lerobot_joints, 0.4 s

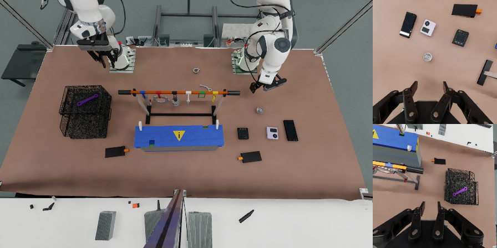R joints 61 -50 -20 -146 -31 103 44, 332 -383 393, 26 -9 -96, 11 -99 12, 40. L joints 34 -39 -48 -163 -27 132 -11, 344 496 190, 5 14 -99, 35 -93 -12, 75. Camera 868 27 1050, -31 0 -95, -1 100 0
{"right_j1.pos": 60.7, "right_j2.pos": -50.3, "right_j3.pos": -20.2, "right_j4.pos": -146.0, "right_j5.pos": -31.5, "right_j6.pos": 103.1, "right_j7.pos": 44.2, "right_grip.pos": 45, "left_j1.pos": 33.5, "left_j2.pos": -38.9, "left_j3.pos": -48.0, "left_j4.pos": -162.8, "left_j5.pos": -26.7, "left_j6.pos": 132.4, "left_j7.pos": -11.5, "left_grip.pos": 85}

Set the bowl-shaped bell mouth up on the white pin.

{"right_j1.pos": 56.1, "right_j2.pos": -52.6, "right_j3.pos": -26.1, "right_j4.pos": -137.5, "right_j5.pos": -24.8, "right_j6.pos": 90.8, "right_j7.pos": 36.2, "right_grip.pos": 46, "left_j1.pos": 44.1, "left_j2.pos": -34.5, "left_j3.pos": -61.7, "left_j4.pos": -160.7, "left_j5.pos": -25.0, "left_j6.pos": 138.6, "left_j7.pos": -28.0, "left_grip.pos": 86}
